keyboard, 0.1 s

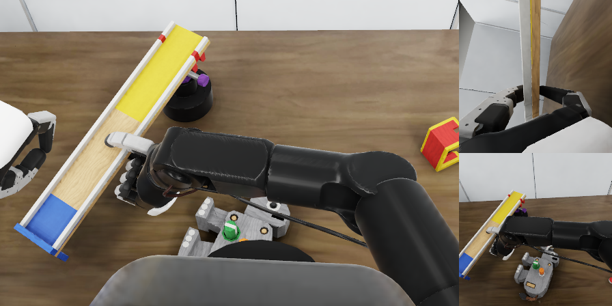R -222 764 493, -82 2 57, 12 98 14, 8, tips -5 129 178, -4 155 174, -14 122 115, -33 124 111, -52 127 109. L -258 606 379, 24 88 41, 45 -48 75, 0, tips 8 139 169, 7 154 171, 17 123 114, 36 124 110, 55 127 108. Camera 864, -5 85 52, 100 6 0

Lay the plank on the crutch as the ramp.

R> f3 x8
